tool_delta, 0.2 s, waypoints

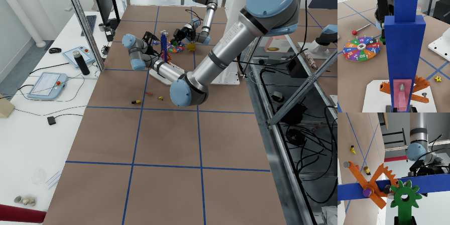R 30 783 1202, -63 6 -77, -13 -99 3, 18. L -75 770 1031, 48 69 54, 75 0 -66, 22. Camera 1006, 0 82 57, 100 0 0

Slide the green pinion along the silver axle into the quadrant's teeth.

R492513525492499492482 L500500500500500499499
